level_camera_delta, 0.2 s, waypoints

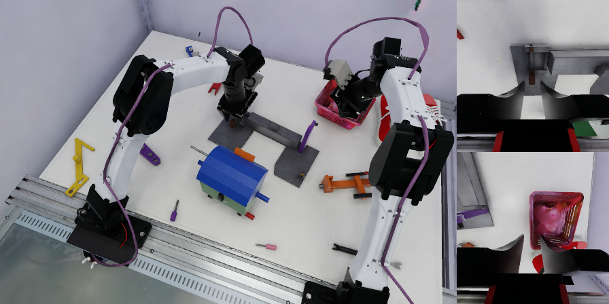R 348 700 589, -31 86 41, 57 -18 80, 38. L 21 762 595, 14 97 22, 85 -1 -53, 35. Camera 800, 1 85 53, 100 -1 0

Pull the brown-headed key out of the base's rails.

R500500500500500500501 L502505502501500499499
